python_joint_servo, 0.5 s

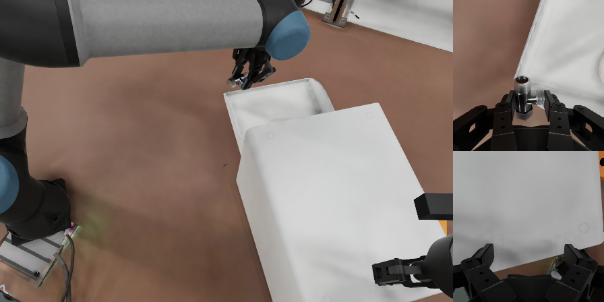R joints -203 -117 117 -88 -90 17, 141 -239 322, -3 -2 -100, 39 -92 1, 85. L joints -181 -57 73 -80 -95 -12, 488 173 179, -36 24 -90, -55 -84 -1, 34. Camera -1 -1 832, 39 18 -90, 41 -91 0
right.servo_j([-3.546, -2.038, 2.037, -1.537, -1.570, 0.290])
right.gripper.move(0.085)
left.servo_j([-3.151, -1.001, 1.268, -1.399, -1.667, -0.214])
left.gripper.move(0.034)

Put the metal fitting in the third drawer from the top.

left.servo_j([-3.168, -1.000, 1.241, -1.372, -1.659, -0.197])
left.gripper.move(0.000)
